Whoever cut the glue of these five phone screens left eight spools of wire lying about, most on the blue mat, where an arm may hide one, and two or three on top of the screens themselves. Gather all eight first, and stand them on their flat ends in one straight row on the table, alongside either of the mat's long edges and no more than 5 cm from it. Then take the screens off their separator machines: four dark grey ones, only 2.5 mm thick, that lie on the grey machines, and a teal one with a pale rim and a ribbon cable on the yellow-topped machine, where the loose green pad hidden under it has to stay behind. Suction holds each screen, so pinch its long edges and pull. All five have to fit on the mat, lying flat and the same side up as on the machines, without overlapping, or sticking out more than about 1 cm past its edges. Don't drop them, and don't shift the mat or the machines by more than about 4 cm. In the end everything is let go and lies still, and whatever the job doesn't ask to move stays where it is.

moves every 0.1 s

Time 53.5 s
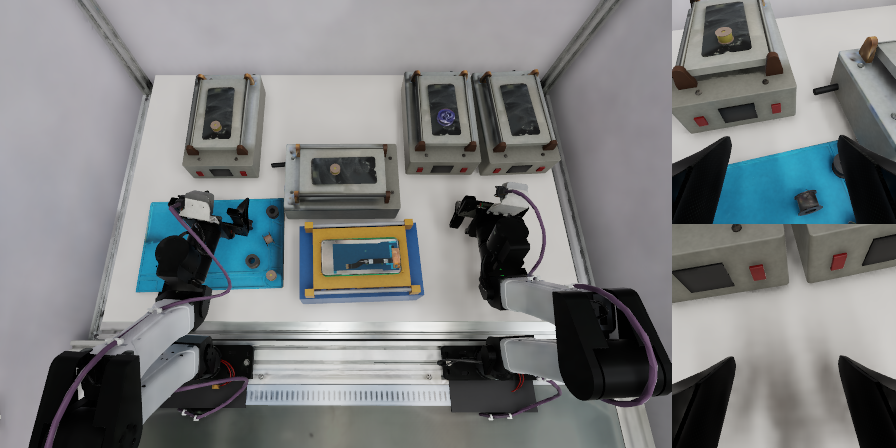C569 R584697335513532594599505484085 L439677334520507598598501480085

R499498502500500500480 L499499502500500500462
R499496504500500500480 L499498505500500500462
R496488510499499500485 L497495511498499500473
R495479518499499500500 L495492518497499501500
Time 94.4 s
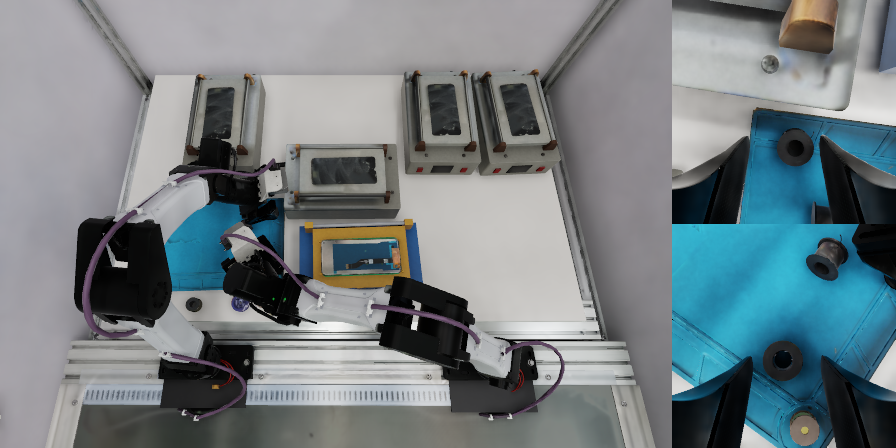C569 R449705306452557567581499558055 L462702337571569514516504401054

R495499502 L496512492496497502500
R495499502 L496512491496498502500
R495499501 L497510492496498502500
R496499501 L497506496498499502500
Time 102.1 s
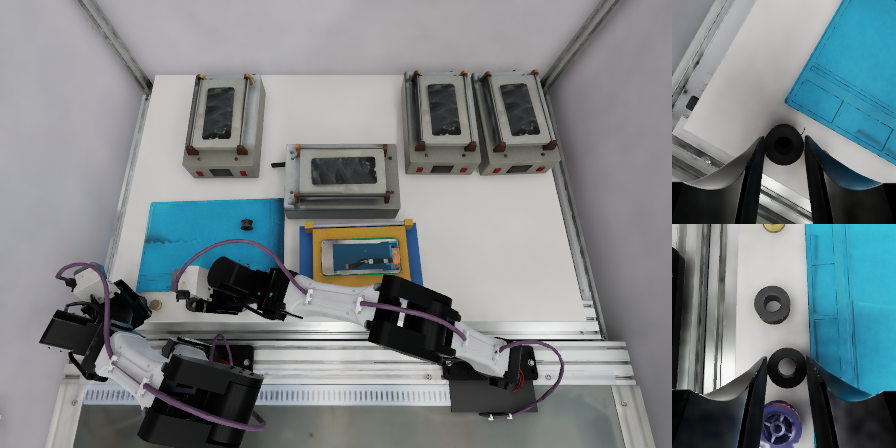C569 R427703282417556501501499600030 L384705281466570562586497551029

R498506491 L494502496498499504490
R499505492 L495501496499499503490
R499502493 L496500497499498502490
R499499496 L497500497
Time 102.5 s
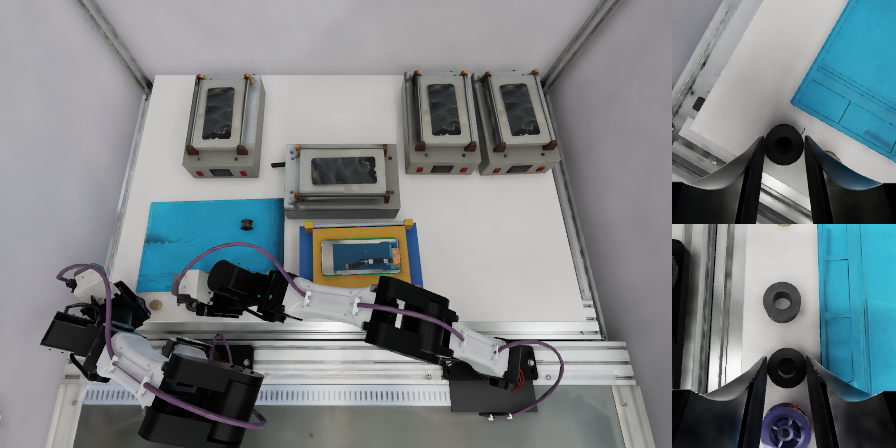C569 R427705280418557499499500600030 L382705280463570562586500551029

R499498499 L499500498
R500498501
R500498502
R500498502
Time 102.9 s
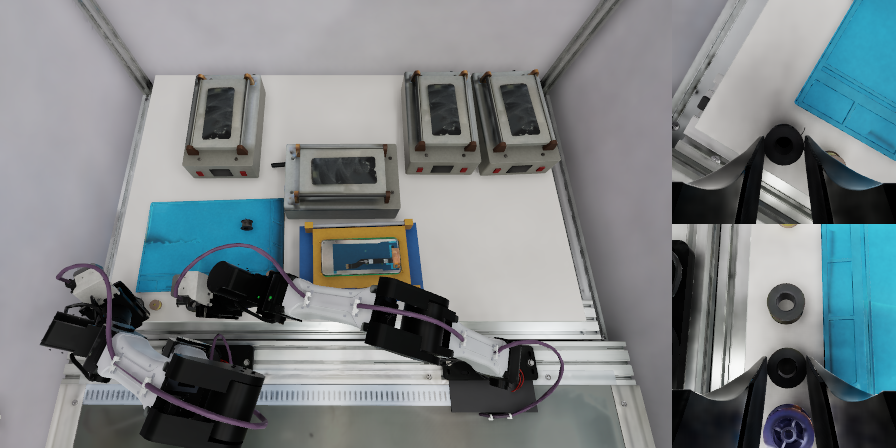C569 R427705279418557499498500600030 L382705280462570561586501552029

R500498502
R500498502
R500498502
R500498502
R500498502
R500498501
R500498501500501500516 L501501500500500499526
R500498501500501500516 L501501500500500499526
R500494501500501501515 L501499500500500500525
R500490501 L501497500
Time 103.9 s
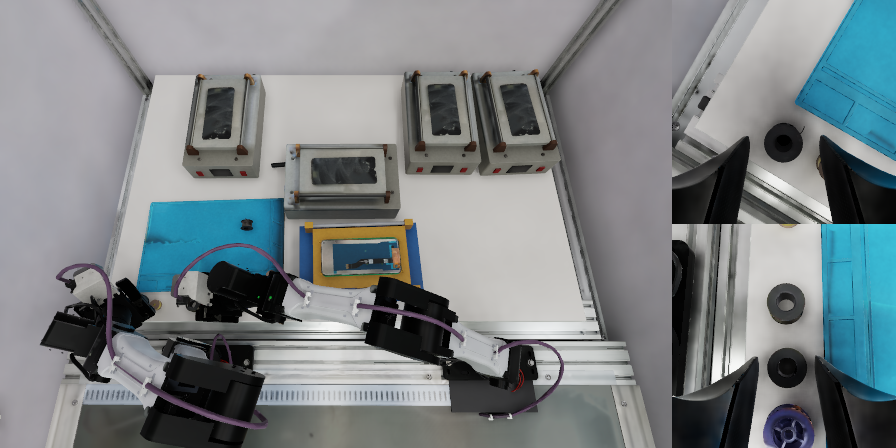C569 R427705279418557499498500600045 L382705280462570561586502552054

R500478501500501502500 L501491500501500500500
R501466501500501503500 L501487500502500500500
R507454503 L501478501
R513441504500502502500 L500468504
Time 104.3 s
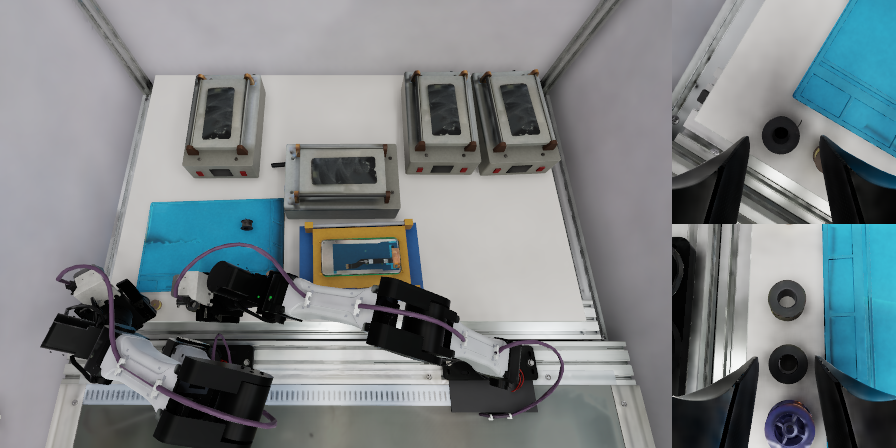C569 R428703279418558498498501600045 L383703279462570561585501552054

R522435506501504502500 L505462509503502502500
R530438506501506501500 L511464513503503501500
R540452508500508499500 L522474516503505499500
R545466511499510496500 L526480518502505498500
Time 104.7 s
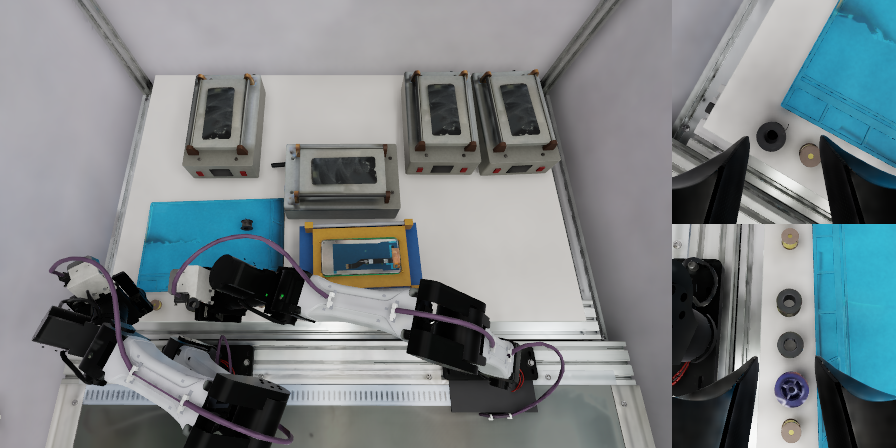C569 R434686279417555500500499600045 L386694283462566565587503548054

R548475514499512495500 L527486518502504498500
R549477515499513495500 L526486518503503500500
R549476513499514496500 L524488517504502501500
R549473513499514497500 L522492515504502500500
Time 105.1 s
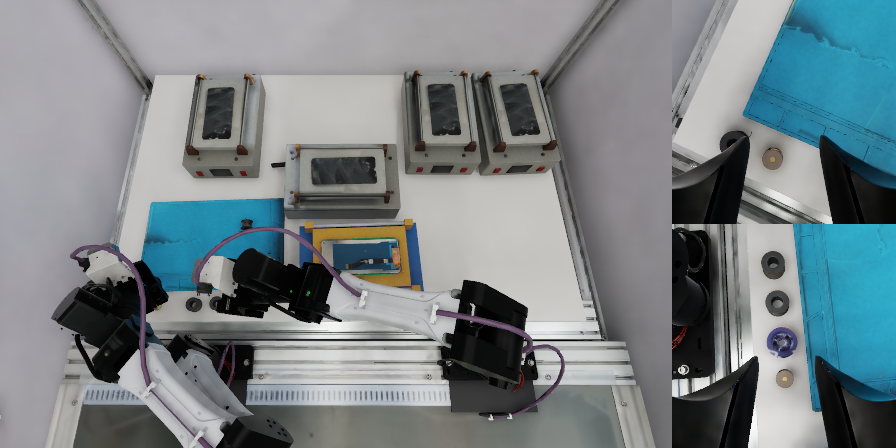C569 R448682281420559508509499600045 L395690289467563570591503540054

R548473513499514498500 L521497514503501499500
R549474513499514498500 L521501512502500498500
R550478513499514498500 L520501512502500499500
R550481513499514497500 L518499512503500500500
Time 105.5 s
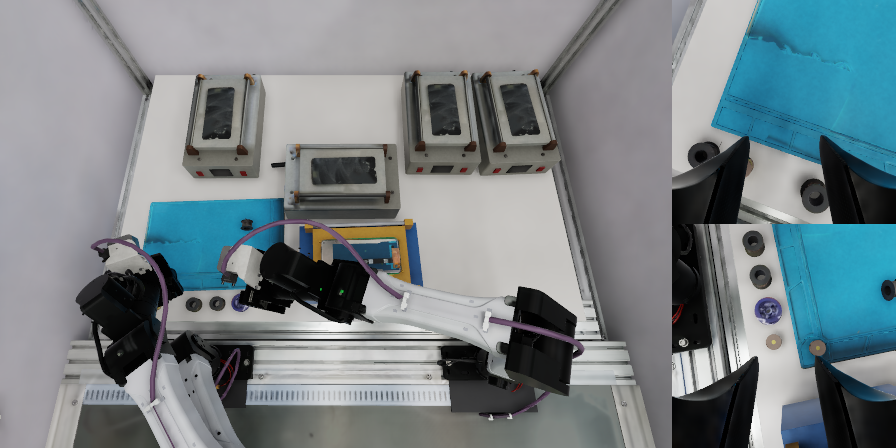C569 R460675284422560516519499598045 L403690294472562574594501534054

R551483512499514497500 L515498512504499501500
R551485512498514496500 L514497513504499501500
R553488511498514496500 L513495515506499502500
R553490511498514496500 L513493517507499502500
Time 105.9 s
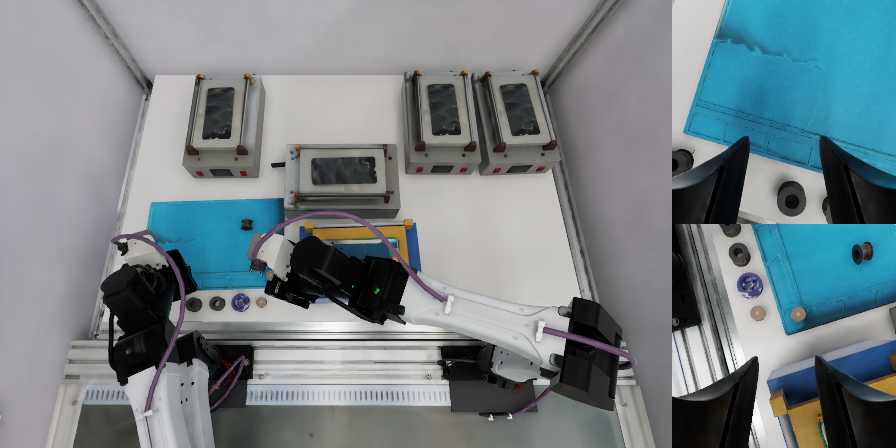C569 R474670287425562524529499596045 L410691296477561576596501529054

R554493511498514496500 L513492519508499502500
R554495511498514496500 L513491520508499502500
R554496511498514496500 L514490521509499502500
R554498510498514496500 L515491522508499502500
